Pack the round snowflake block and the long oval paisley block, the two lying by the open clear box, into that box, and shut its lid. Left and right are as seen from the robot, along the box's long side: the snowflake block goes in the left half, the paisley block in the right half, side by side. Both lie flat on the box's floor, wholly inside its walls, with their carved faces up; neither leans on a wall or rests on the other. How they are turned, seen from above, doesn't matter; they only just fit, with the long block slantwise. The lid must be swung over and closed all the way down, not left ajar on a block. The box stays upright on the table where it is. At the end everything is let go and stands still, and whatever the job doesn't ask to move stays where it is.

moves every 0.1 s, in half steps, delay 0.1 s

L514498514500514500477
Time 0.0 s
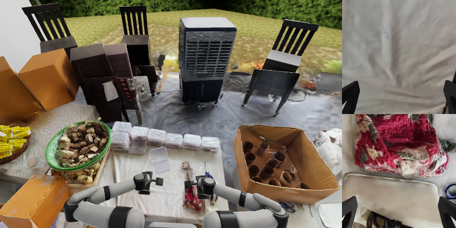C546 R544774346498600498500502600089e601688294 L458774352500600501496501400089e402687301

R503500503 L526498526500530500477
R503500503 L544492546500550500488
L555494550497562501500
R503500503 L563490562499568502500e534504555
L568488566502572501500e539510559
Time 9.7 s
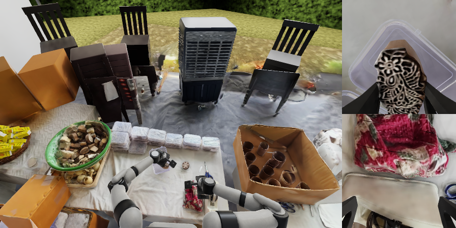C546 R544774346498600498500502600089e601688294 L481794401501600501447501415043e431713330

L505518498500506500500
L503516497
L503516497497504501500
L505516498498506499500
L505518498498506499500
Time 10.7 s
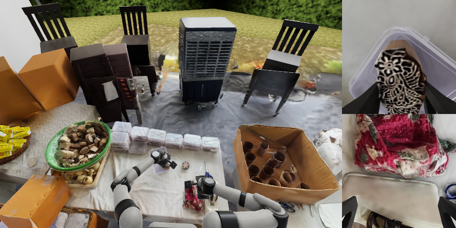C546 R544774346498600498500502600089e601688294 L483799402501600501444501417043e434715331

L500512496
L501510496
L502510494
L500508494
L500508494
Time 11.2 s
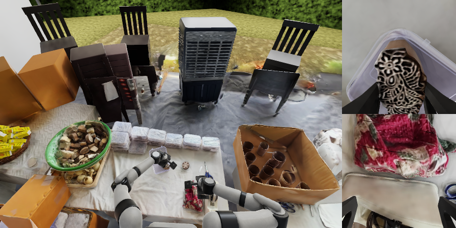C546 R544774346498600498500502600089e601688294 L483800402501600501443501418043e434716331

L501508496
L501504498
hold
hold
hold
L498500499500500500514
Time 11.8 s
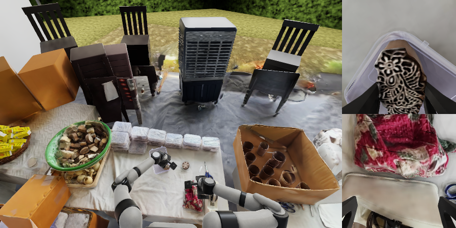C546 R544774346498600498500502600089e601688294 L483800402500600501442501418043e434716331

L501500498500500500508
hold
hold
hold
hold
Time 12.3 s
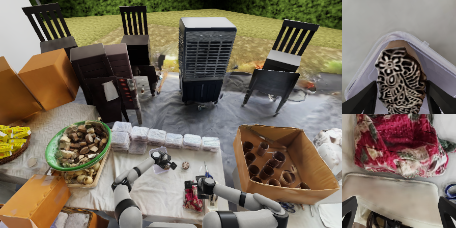C546 R544774346498600498500502600089e601688294 L483800402501600501442501418051e434716331

L500480500
L500460500
L506440502500498500511
L510426506499498502511
L556446505499500502523
L594472508499498502517
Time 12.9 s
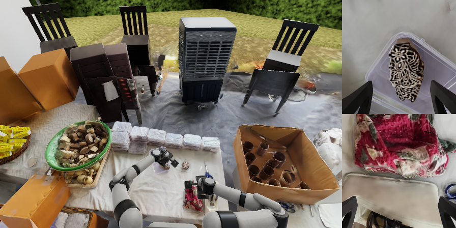C546 R544774346498600498500502600089e601688294 L488788402501600501443502418069e436712332

L624488502500502500509
L627492499
L616498501
L611500502e603496518
L591502498e588490512
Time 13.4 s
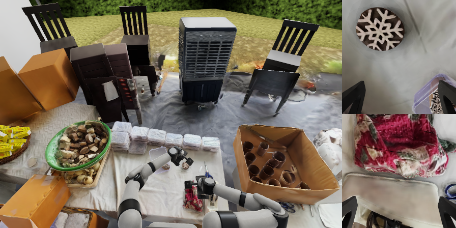C546 R544774346498600498500502600089e601688294 L517788403501600500442501418077e454713337

L571496500
L539492505
L514496503
L498496506
L493498506
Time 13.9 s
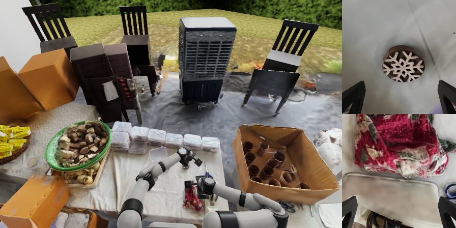C546 R544774346498600498500502600089e601688294 L526787402501600500441501419077e465713338

L496498505
L496498505
L497498503
hold
hold
hold
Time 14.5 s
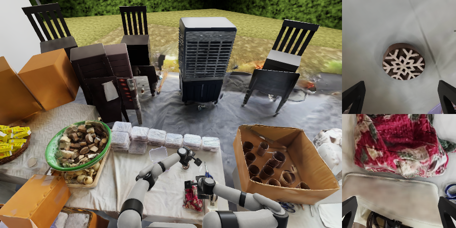C546 R544774346498600498500502600089e601688294 L526787403501600500441501419077e465713338

hold
L494522500
L489546500
L493560495
L503566486
L516548487
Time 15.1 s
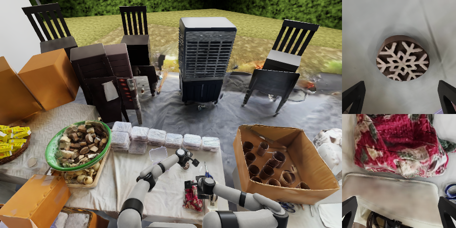C546 R544774346498600498500502600089e601688294 L522797405500600502443501418077e466715338

L515534489
L514518491
L512508492
L511504494
L509504493
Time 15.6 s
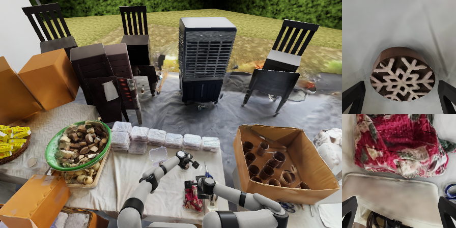C546 R544774346498600498500502600089e601688294 L523800404500600501443501418077e469717337

L509504493
L507502494
L506502496
L503502497
hold
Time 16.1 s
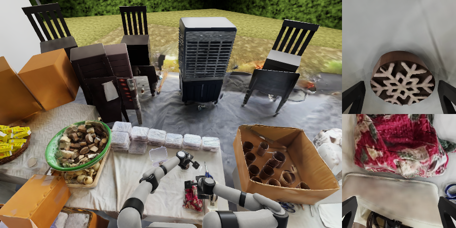C546 R544774346498600498500502600089e601688294 L524801403501600501442501418077e469717337

hold
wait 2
L500500500500500500495
L500500500500500500495
L500500500500500500490
L500500500500500500490
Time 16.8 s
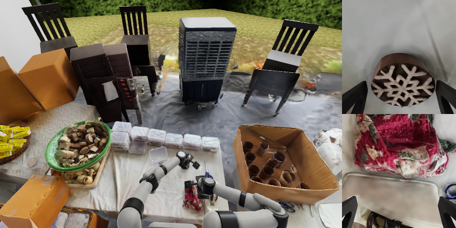C546 R544774346498600498500502600089e601688294 L524801403501600501442501418069e469717337

L500500500500500500490
L500500500500500500490
L498500499500500500490
L500500500500500500495
L497500501500498500495
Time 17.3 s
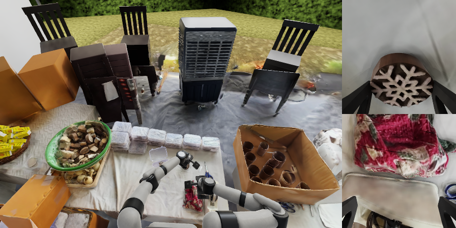C546 R544774346498600498500502600089e601688294 L524801403501600501442501419062e468717337

L498474499500500500495
L497448501500500500505
L467432506499484502500
L438428514500468504500
L400462514500448506500
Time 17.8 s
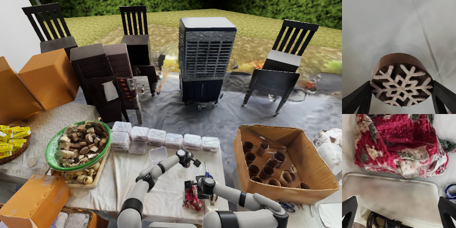C546 R544774346498600498500502600089e601688294 L522789403503600501450502414062e461715337

L377490511499434504500
L371506500497432503500
L374510491499432502500
L389508477500434500500
L393508470498438499500
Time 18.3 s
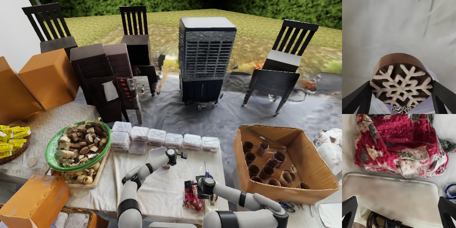C546 R544774346498600498500502600089e601688294 L493788402501600501507501400062e444715335

L394508468497438501500
L393510466499438502500
L415510470500450500500
L431510474497460501500
L464506483497478501500
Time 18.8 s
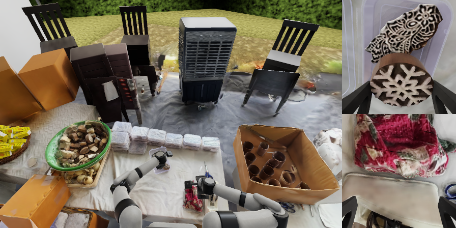C546 R544774346498600498500502600089e601688294 L471790396500600501552501414062e432719329

L488500493500492500500
hold
hold
L496500500
L496500500
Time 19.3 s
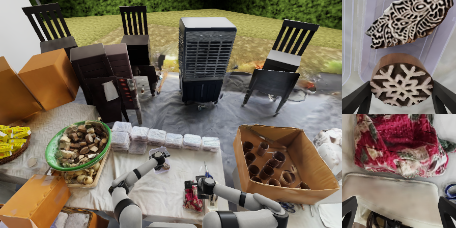C546 R544774346498600498500502600089e601688294 L470790395500600501554501416062e431720328

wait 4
L496504500
L493508501
L493510501500498500500
L497510501
L499510502
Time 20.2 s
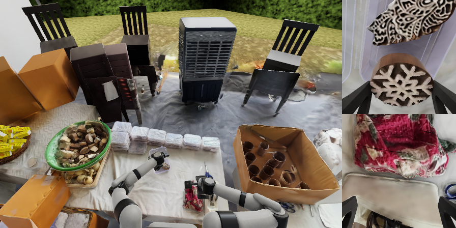C546 R544774346498600498500502600089e601688294 L468792395500600501556500417062e430721328

L501512503
L506508502
L506510500
L500500500500500500500
hold
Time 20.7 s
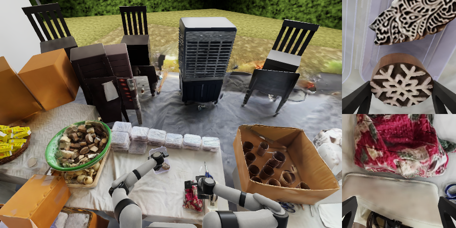C546 R544774346498600498500502600089e601688294 L468792395500600501557501418062e430722328

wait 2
L504496500
L507492499500504500500
L506490500
L504498500
L504502500
L504506500
L504506501500504500500
L504508501
L504510500
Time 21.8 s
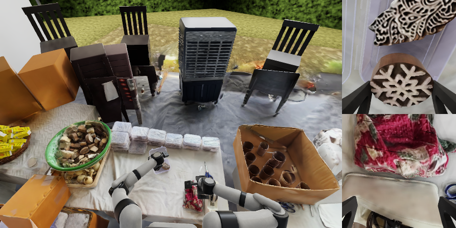C546 R544774346498600498500502600089e601688294 L468793395500600501556501417062e430722328

L504512500
L506510502
L506510502
L507510503
L505510504e505496504
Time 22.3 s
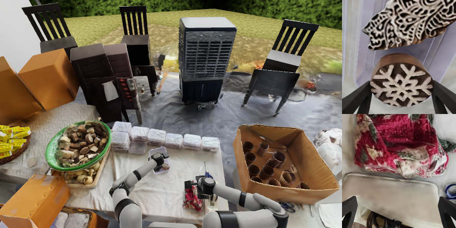C546 R544774346498600498500502600089e601688294 L468796394500600500556500417062e431723327

L505506504e505494504
L505504504
L505504509
L506506507
L507504505
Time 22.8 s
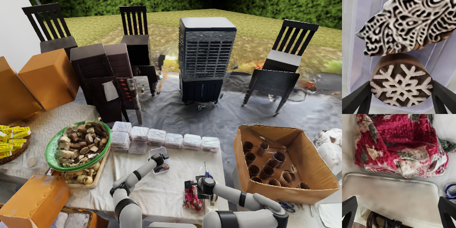C546 R544774346498600498500502600089e601688294 L468798394500600500556500417062e431724327

L507506505
L506510502
L506512502
L505508504
L500500500500500500500
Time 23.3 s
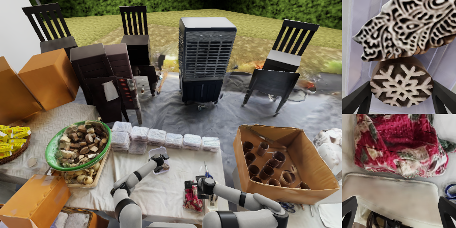C546 R544774346498600498500502600089e601688294 L468800395500600500556500417062e432725327

L500500500
hold
hold
L499500502500500500514
L500500500500500500508
hold
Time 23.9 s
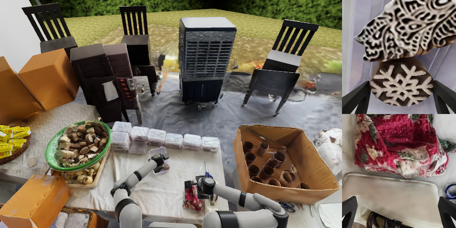C546 R544774346498600498500502600089e601688294 L467800395500600500556500417071e432725327

hold
hold
hold
L502476501
L502454501
L500420506502504501511
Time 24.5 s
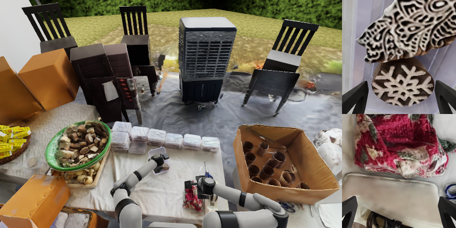C546 R544774346498600498500502600089e601688294 L468797394501600500556500417070e432721328

L496400511502506501511
L497394540502524501516
L497398566502542501510
L500430591502534501506
L502460602501518503500
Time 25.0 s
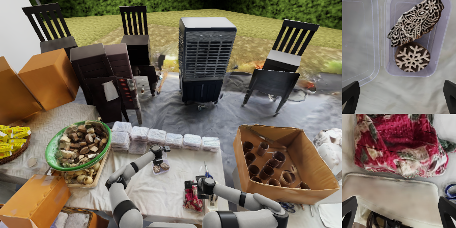C546 R544774346498600498500502600089e601688294 L467774407500600501536501407089e433707332

L517490582500510500500
L526498564501506498500
L521498534
L515496510
L508494501
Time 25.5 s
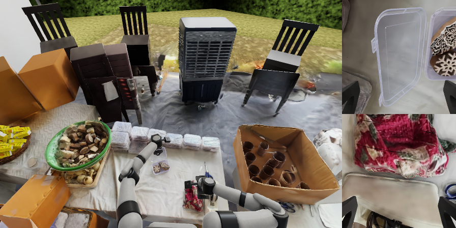C546 R544774346498600498500502600089e601688294 L469774420501600501533501406089e445703338

L504496500
L502496501
L502496501e506490502
L500496500
L501496503
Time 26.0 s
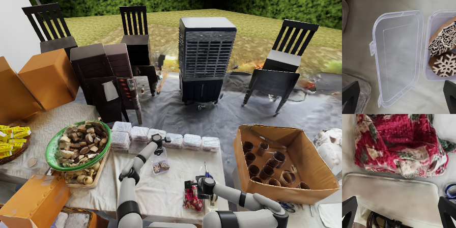C546 R544774346498600498500502600089e601688294 L470773420501600500533500405089e446703338

hold
hold
hold
hold
hold
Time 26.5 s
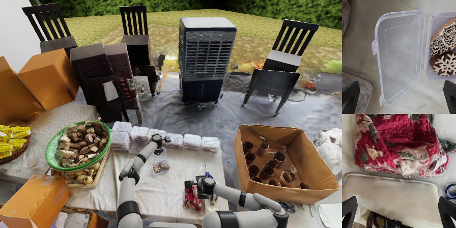C546 R544774346498600498500502600089e601688294 L470774420501600501532501405089e446703338

hold
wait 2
L500522500
L498544499
L500570496
L497590492
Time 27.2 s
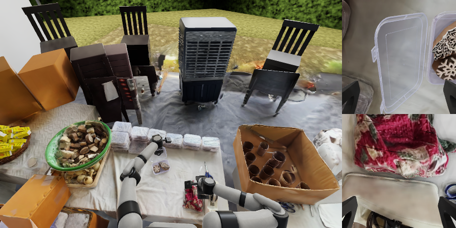C546 R544774346498600498500502600089e601688294 L470780421500600502532502405089e447704338

L501560481
L509524471
L510482470
L501462466
L496458462
